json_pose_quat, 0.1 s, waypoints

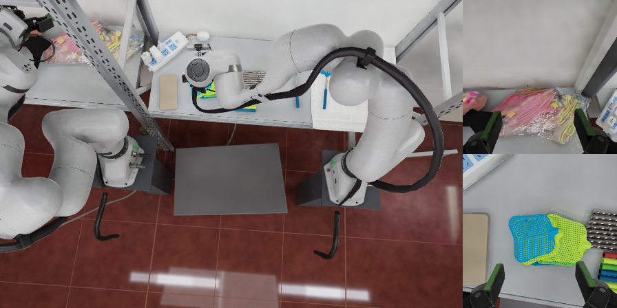R 300 154 132, 39 8 -92, 20 -98 0, 90. L 352 684 387, 84 -1 -55, 0 -100 1, 91. Camera -275 4 1257, 23 1 -97, 8 -100 1
{"right": {"position": [0.300, 0.154, 0.132], "rotation": [0.021, -0.974, -0.096, -0.204], "gripper": 0.090}, "left": {"position": [0.352, 0.684, 0.387], "rotation": [0.004, 0.879, 0.000, 0.477], "gripper": 0.091}}

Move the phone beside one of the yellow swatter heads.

{"right": {"position": [0.295, 0.194, 0.119], "rotation": [0.014, -0.976, -0.092, -0.198]}}
